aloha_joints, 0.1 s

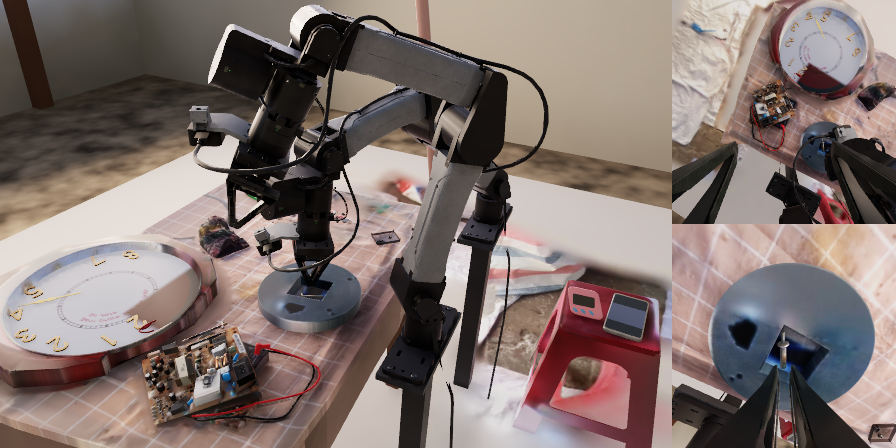R joints 63 139 127 -72 0 28, 223 215 54, 5 10 -99, 58 -82 -5, 14. L joints 41 77 97 -84 6 11, 222 394 296, 41 20 -89, 47 -88 2, 98. Camera -200 939 644, 39 -77 -50, -89 -45 -1
[0.708, 1.338, 1.696, -1.465, 0.111, 0.186, 1.00, 1.107, 2.433, 2.225, -1.258, -0.003, 0.493, 0.14]

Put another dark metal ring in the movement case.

[0.708, 1.338, 1.696, -1.465, 0.111, 0.186, 1.00, 1.038, 2.291, 2.045, -1.250, -0.014, 0.308, 0.13]
